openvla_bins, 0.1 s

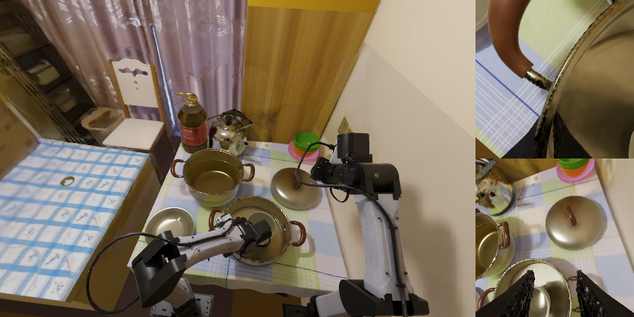R 267 47 654, -3 4 100, 92 40 2, 41. L -42 319 780, -32 30 90, 83 -36 42, 8. Camera 870, 3 -69 -72

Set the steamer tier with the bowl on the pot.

128 128 128 128 128 128 112 125 126 122 123 125 133 0
